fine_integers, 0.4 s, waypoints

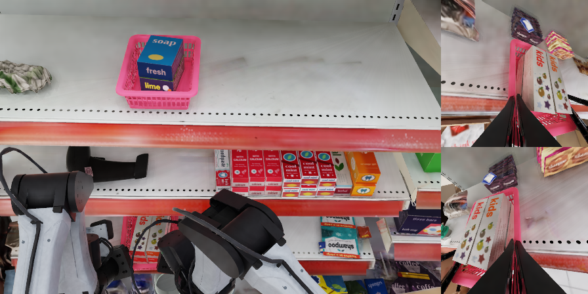R 417 99 49, 77 29 -57, 6 -92 -39, 5. L 403 219 49, 79 -20 -58, 6 -91 40, 5. Camera -125 8 956, 69 -2 -72, -1 -100 2
41662,9923,4945,-24798,1655,-11791,455,40279,21899,4875,24993,3277,12136,528

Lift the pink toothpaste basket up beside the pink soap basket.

31194,1144,10176,-25691,2784,-10465,0,31098,13287,10117,25578,2898,10395,0
